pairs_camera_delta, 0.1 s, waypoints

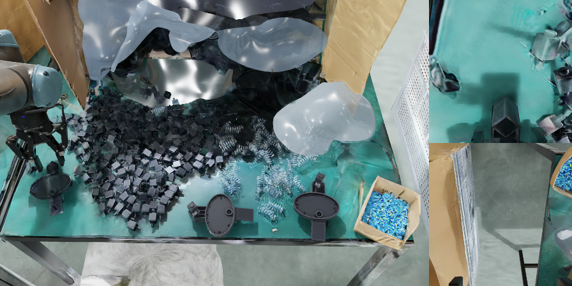R 575 -62 529, 8 11 99, -100 -2 8, 88. L -404 52 953, 18 86 47, 96 -26 12, 48. Camera 842, -5 -57 -82

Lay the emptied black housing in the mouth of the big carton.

L: position x=+0 y=+7 z=+9 rotation rx=-0.2 ry=-0.1 rz=+0.1 grip=-40
